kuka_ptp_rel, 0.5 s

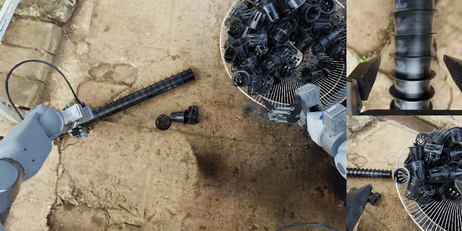R joints -105 44 55 127 46 -34 -6, 419 -329 389, 79 21 -58, 27 -96 2, 101. L joints -1 -65 98 -41 -50 2 24, 567 229 33, 23 -23 -95, -96 -19 -19, 78. Camera 153 17 1390, 25 -6 -97, -24 -97 0

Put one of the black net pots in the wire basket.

R: PTP_REL {A1 11.45, A2 -2.81, A3 -27.08, A4 -5.30, A5 -7.31, A6 9.03, A7 7.17}
R: GRIP(81.3)
L: PTP_REL {A1 -10.60, A2 19.12, A3 -1.18, A4 -28.08, A5 2.13, A6 4.79, A7 -6.34}
L: GRIP(78.6)
